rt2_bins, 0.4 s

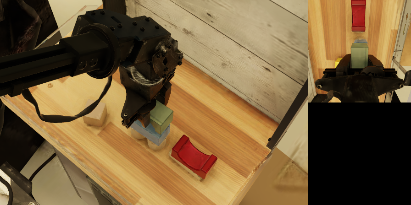R 266 -16 94, -1 0 -100, -100 -4 1, 28. Camera 66 -189 615, 36 30 -89, 64 -77 0

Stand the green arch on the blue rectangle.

0 129 128 129 128 128 128 170
